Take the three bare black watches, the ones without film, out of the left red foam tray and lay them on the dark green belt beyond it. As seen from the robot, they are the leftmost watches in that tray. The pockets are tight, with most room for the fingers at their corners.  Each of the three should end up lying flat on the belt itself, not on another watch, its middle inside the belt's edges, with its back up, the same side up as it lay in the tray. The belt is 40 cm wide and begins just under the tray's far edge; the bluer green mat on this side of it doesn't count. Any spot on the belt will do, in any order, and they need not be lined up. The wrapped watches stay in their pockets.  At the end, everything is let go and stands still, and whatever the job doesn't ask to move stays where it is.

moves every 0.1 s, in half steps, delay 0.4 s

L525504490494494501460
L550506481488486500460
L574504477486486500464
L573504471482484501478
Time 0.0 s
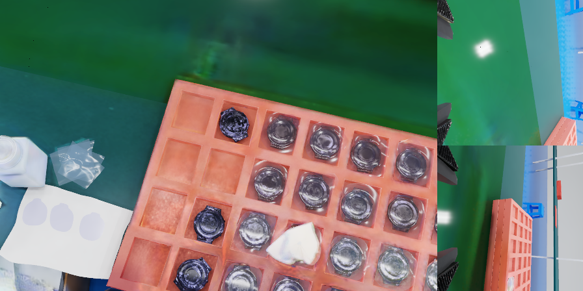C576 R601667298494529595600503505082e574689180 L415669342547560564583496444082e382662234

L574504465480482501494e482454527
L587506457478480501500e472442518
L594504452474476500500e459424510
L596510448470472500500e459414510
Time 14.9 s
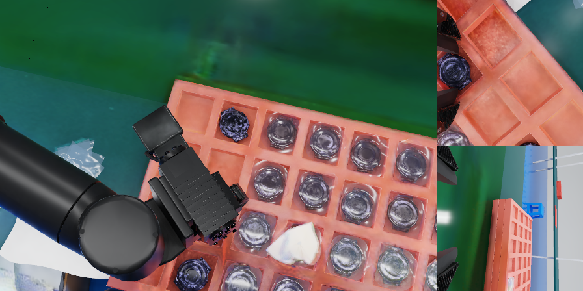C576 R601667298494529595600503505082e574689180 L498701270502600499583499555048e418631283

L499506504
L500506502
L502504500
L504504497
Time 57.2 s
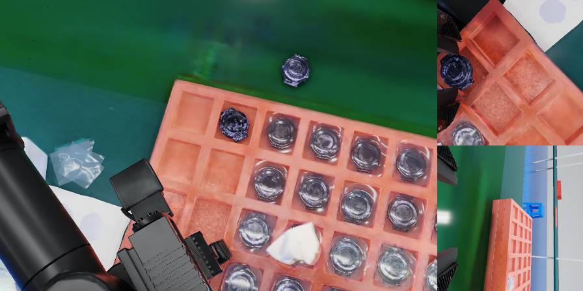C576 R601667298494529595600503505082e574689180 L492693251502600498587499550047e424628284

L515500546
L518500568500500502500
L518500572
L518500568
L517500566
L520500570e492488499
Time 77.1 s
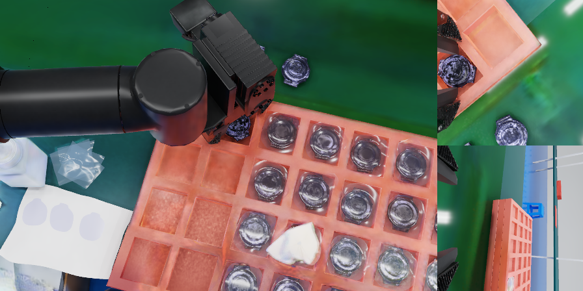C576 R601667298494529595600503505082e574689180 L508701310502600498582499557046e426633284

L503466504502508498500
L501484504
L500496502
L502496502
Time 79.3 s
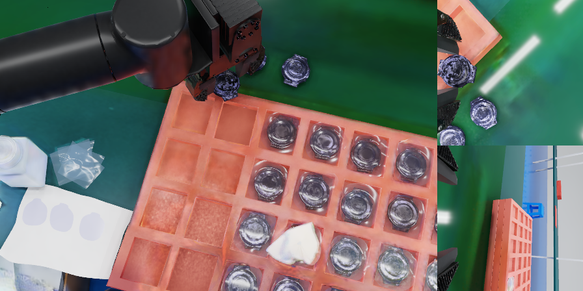C576 R601667298494529595600503505082e574689180 L503694328501600499586500552046e428628285

L485528538
L493542523e518528497
L493538511e512528496
L498532500
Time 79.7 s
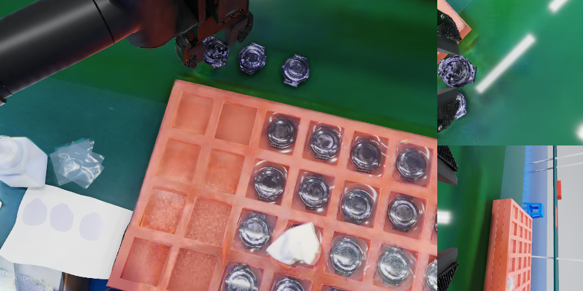C576 R601667298494529595600503505082e574689180 L499694340501600500586500551046e431628286

L500528500
L498524498
L498516498
L498510498
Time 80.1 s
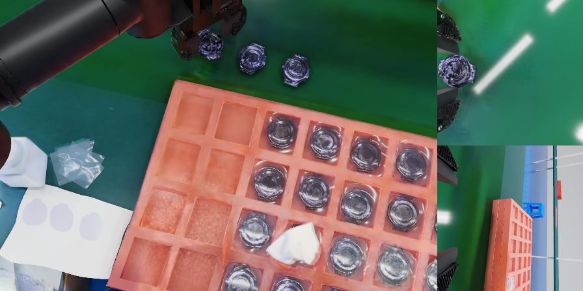C576 R601667298494529595600503505082e574689180 L498700344500600500586500551046e435630286

L498508498
L498508498
L498506498500502502514
L498504498500502502510
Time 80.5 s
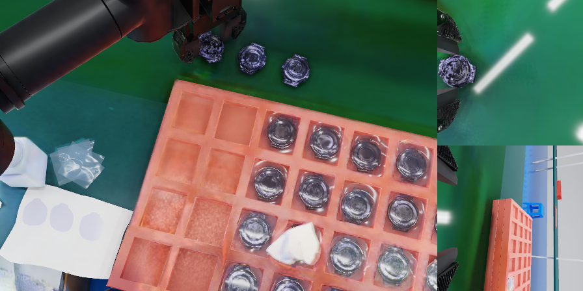C576 R601667298494529595600503505082e574689180 L498703344501600500586500551046e435632285

L498500500500500500508
L498498500
L498482500
L498468500
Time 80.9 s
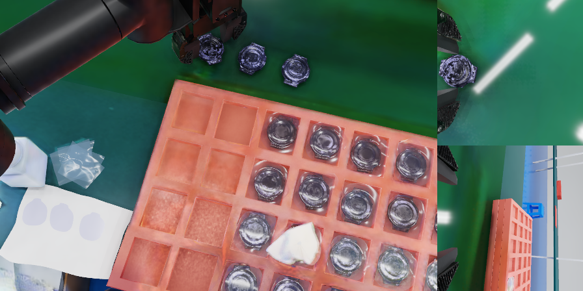C576 R601667298494529595600503505082e574689180 L498704344500600500586500551055e435632285

L500474502
L500490500
hold
hold
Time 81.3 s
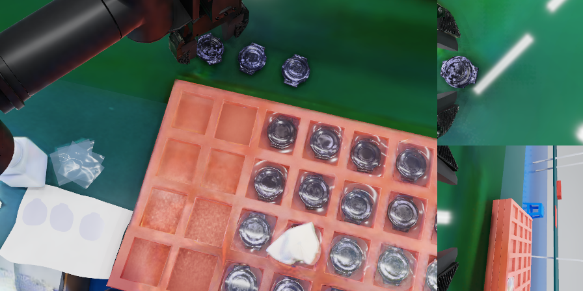C576 R601667298494529595600503505082e574689180 L498701343500600500586500551056e435631285

hold
hold
hold
L498468500500500500526
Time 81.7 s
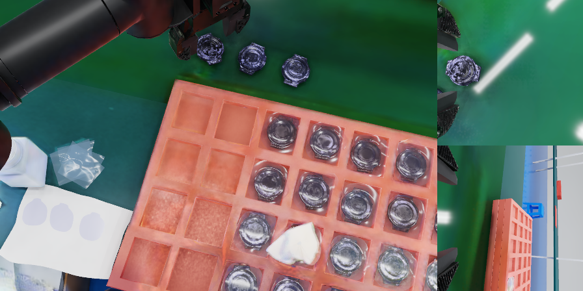C576 R601667298494529595600503505082e574689180 L498699344501600500586500551056e434630286

L500438500500500500526
L503420506502500500521
L503422504502500500510
L497454505
L497484505
L498504500
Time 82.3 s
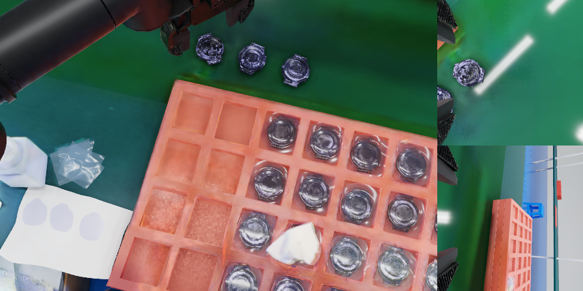C576 R601667298494529595600503505082e574689180 L498690343501600499586500551080e434626286

L498502500
hold
hold
hold
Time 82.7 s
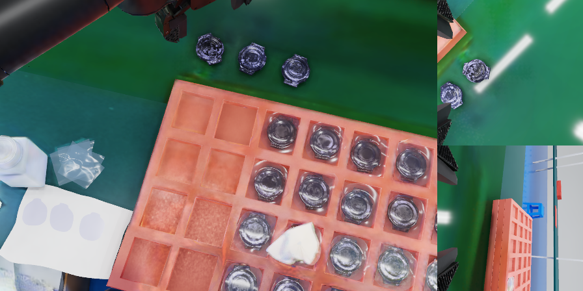C576 R601667298494529595600503505082e574689180 L498684344500600500586500551083e433621286

hold
hold
hold
hold
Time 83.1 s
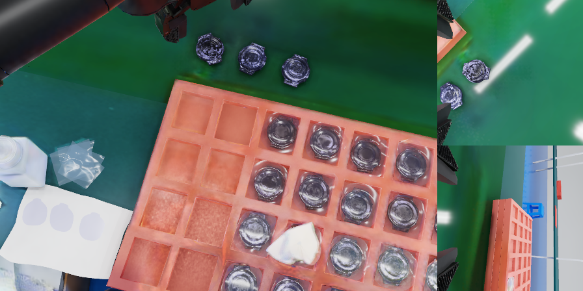C576 R601667298494529595600503505082e574689180 L498684344500600500586500551083e433621286

hold
hold
hold
hold
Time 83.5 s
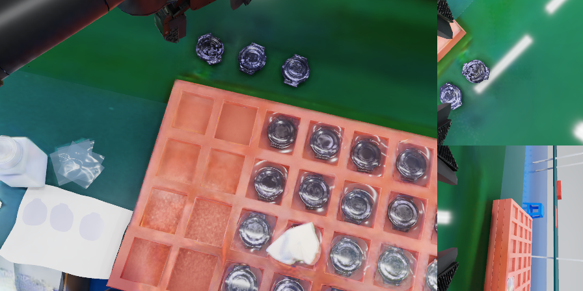C576 R601667298494529595600503505082e574689180 L498684344500600500586500551083e433621286

hold
hold
hold
hold
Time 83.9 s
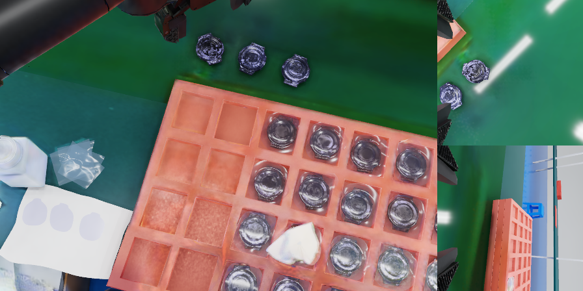C576 R601667298494529595600503505082e574689180 L498684344500600500586500551083e433621286

done
